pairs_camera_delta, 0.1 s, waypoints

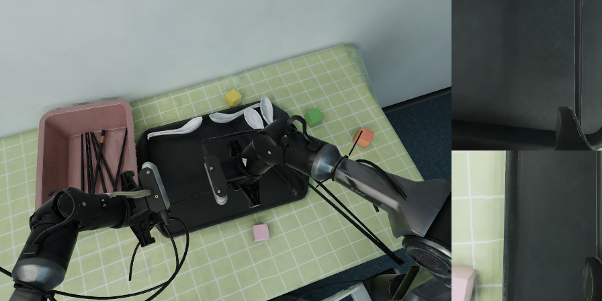R 15 72 682, -32 40 86, -34 -89 29, 6. L -135 114 633, 44 9 89, 36 89 -27, 30. Camera 758, 0 -39 -92

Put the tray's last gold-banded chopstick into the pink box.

R: position x=-5 y=+0 z=-10 rotation rx=+0.4 ry=-1.5 rz=-0.3 grip=-6 | L: position x=+3 y=+1 z=-1 rotation rx=+0.0 ry=+0.8 rz=+0.2 grip=+1
